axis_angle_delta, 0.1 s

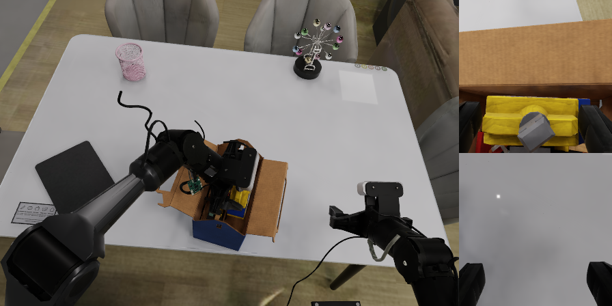R 249 -277 190, 61 3 -79, 5 -100 0, 77. L 297 -27 178, 5 -60 -80, -95 23 -22, 75. Camera 6 47 814, 51 -6 -86, 3 -100 9

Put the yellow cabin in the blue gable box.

right position: 0.0 0.0 0.0; rotation: -0.88 0.38 -0.27 0.1; gripper: 7.8
left position: 0.3 -0.7 -1.5; rotation: 0.28 0.91 0.30 1.7; gripper: 6.5
